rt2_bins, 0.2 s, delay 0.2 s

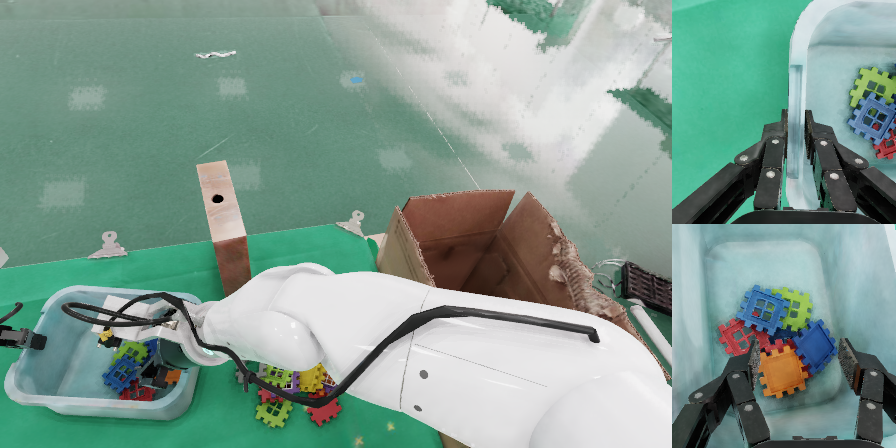R 528 113 99, 36 49 -80, 91 -38 18, 64. L 566 282 108, 28 -14 -95, -26 -96 7, 13. Camera 222 -55 745, 60 -22 -77, -23 -97 10

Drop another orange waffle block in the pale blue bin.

0 120 120 142 124 133 128 90 128 128 128 128 128 128 247
